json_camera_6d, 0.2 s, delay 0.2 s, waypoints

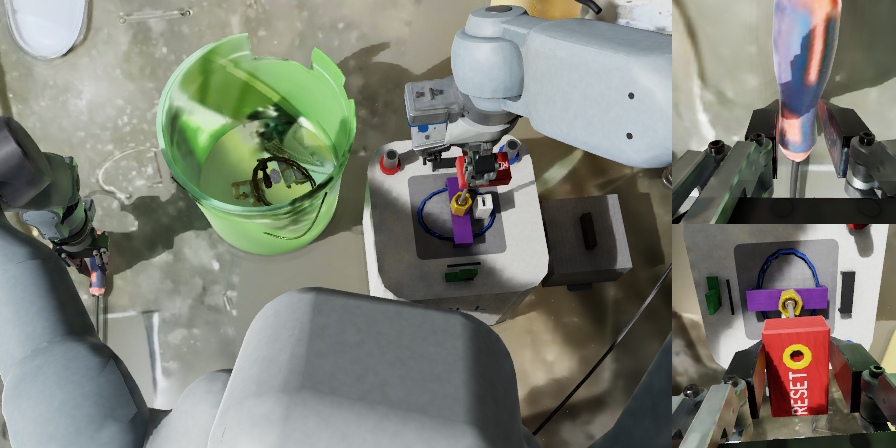R 178 -71 1115, 6 32 95, -10 -94 32, 40. L -421 86 1483, 1 50 87, 99 -9 4, 25. Camera 1450, 0 -32 -95
{"right": {"position": [0.178, -0.071, 1.115], "rotation": [-0.993, 0.118, 0.023, -0.104, -0.941, 0.322], "gripper": 0.040}, "left": {"position": [-0.421, 0.086, 1.483], "rotation": [-0.101, -0.864, 0.494, 0.995, -0.094, 0.038], "gripper": 0.025}}

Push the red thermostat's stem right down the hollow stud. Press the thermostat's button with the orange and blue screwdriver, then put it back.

{"right": {"position": [0.178, -0.067, 1.128], "rotation": [-0.993, 0.110, 0.034, -0.093, -0.941, 0.325], "gripper": 0.000}, "left": {"position": [-0.422, 0.086, 1.483], "rotation": [-0.100, -0.865, 0.491, 0.995, -0.095, 0.035], "gripper": 0.000}}
